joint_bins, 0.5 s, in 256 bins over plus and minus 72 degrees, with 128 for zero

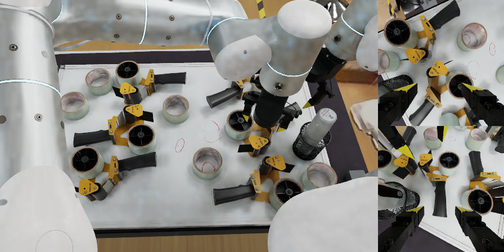R joints -118 69 -37 95 -37 37 -35, 706 -365 125, -13 28 -95, 91 42 0, 67. L joints 134 17 -25 95 81 19 35, 608 -240 143, 1 -1 -100, 41 91 -1, 87. Camera 156 -15 894, 51 -1 -86, -2 -100 0

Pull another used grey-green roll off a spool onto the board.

128 128 128 128 128 128 128 195 129 134 141 120 120 140 106 255
